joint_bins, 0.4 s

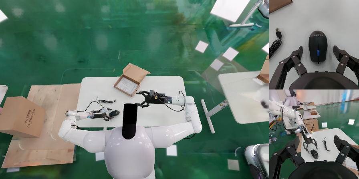R joints 62 -35 -17 73 -42 -85 10, 348 -55 375, 18 98 -12, 98 -19 -12, 95. L joints -63 38 48 -46 54 68 23, 344 183 30, 21 -72 -66, -96 -28 0, 86. Camera -131 -35 1479, 45 -2 -89, -6 -100 -1

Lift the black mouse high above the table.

128 128 128 128 128 128 128 255 129 132 129 127 130 123 129 182
